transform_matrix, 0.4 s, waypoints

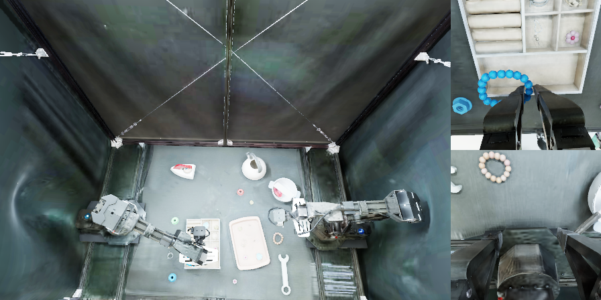R -2 -310 133, 1 -1 -100, 100 3 1, 62. L -157 96 65, 0 0 -100, 6 -100 0, 8. Camera -221 12 1251, 44 -1 -90, 2 -100 2
right matrix: -0.025 1.000 0.009 -0.002 1.000 0.025 -0.008 -0.310 -0.008 0.009 -1.000 0.133; gripper: 0.062
left matrix: 0.998 0.057 -0.001 -0.157 0.057 -0.998 0.002 0.096 -0.001 -0.002 -1.000 0.065; gripper: 0.008

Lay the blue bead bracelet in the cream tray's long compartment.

right matrix: -0.023 1.000 0.010 -0.001 1.000 0.024 -0.009 -0.310 -0.009 0.009 -1.000 0.133
left matrix: 0.999 0.039 0.000 -0.157 0.039 -0.999 0.005 0.097 0.000 -0.005 -1.000 0.032; gripper: 0.000
